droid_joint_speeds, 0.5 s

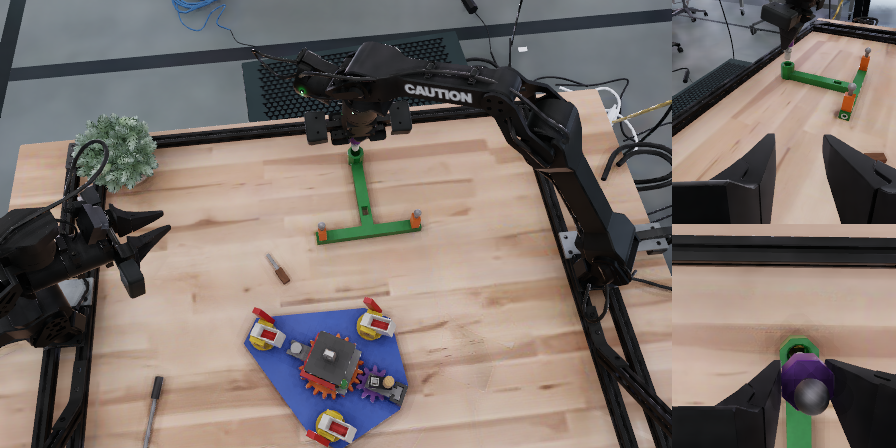R joints -31 131 114 -65 13 56, 285 -71 85, 26 0 -97, 2 -100 1, 24. L joints 33 7 12 -22 3 0, 108 258 167, 45 -83 -32, -88 -48 0, 23. Camera -247 8 884, 41 -3 -91, -10 -99 -2

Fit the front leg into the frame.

[0.00, 0.04, -0.01, 0.02, 0.00, -0.01, 0.84, 0.00, 0.00, 0.00, 0.00, 0.00, 0.00, 0.72]
